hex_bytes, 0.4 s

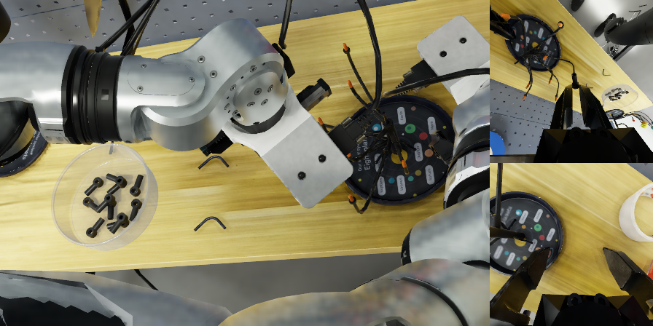R 5 681 352, -17 87 46, 89 -7 45, 82. L -170 576 301, -10 99 13, -81 0 -58, 10. Camera 697, -30 85 43, 94 33 0

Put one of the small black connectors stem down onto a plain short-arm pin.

8008008008008008000008017F884D8208167F4F60
